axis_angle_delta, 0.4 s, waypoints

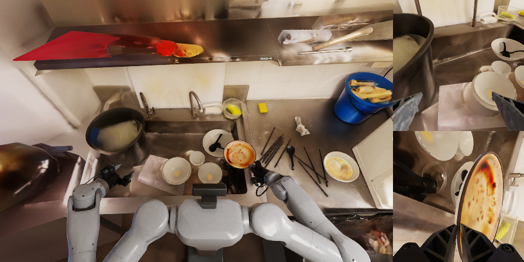R 326 -235 219, 69 44 -58, 49 31 81, 3. L 259 395 334, 76 -34 -56, -40 -92 1, 78. Camera -157 21 1302, 55 3 -83, 1 -100 -3

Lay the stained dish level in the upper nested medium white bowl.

right position: 1.3 16.8 -2.1; rotation: 0.00 0.00 1.00 16.7; gripper: 0.0
